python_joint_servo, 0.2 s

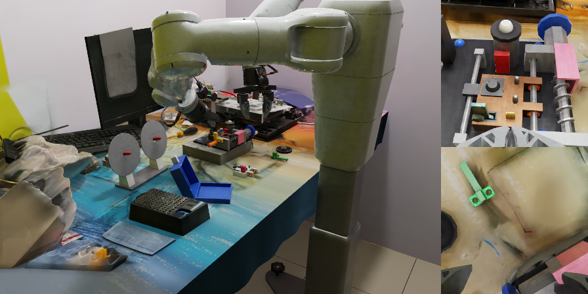R joints -137 67 120 -113 40 -9 44, 324 -103 138, -14 10 -98, 57 82 0, 59. L joints -4 -40 29 -96 -60 6 -37, 409 37 116, 2 -74 -67, -100 -3 -1, 0. Camera -335 999 522, 55 -75 -36, -81 -59 -1
right.servo_j([-2.396, 1.168, 2.093, -1.972, 0.698, -0.156, 0.775])
right.gripper.move(0.059)
left.servo_j([-0.063, -0.692, 0.503, -1.682, -1.056, 0.101, -0.649])
left.gripper.move(0.000)

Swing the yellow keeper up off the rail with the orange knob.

right.gripper.move(0.060)
left.servo_j([-0.035, -0.723, 0.505, -1.629, -1.056, 0.076, -0.654])
